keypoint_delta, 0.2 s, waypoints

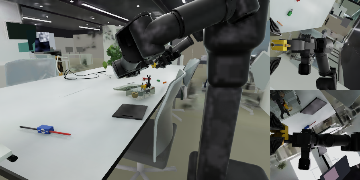R 137 116 1044, -58 10 -81, -43 -88 20, 13. L 95 110 988, 61 1 79, 69 -50 -52, 39. Camera 297, 0 28 96, 100 1 0

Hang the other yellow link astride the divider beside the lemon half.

R499502497491476503502498500 L501499501503497498496502503
